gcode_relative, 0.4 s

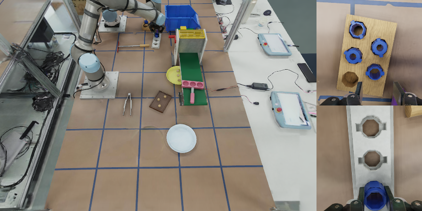R 424 159 34, 1 1 -100, -99 16 0, 32. L 372 320 113, 0 0 -100, 100 4 0, 49. Camera 427 -1124 998, 0 50 -87, 100 -1 -1

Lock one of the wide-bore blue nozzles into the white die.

T1 G91 G1 X0.2 Y1.4 Z0.1 A0.2 B-0.1 C0.2 S50.1
T2 G91 G1 X0.0 Y0.0 Z0.0 A0.0 B0.0 C0.0 S49.5
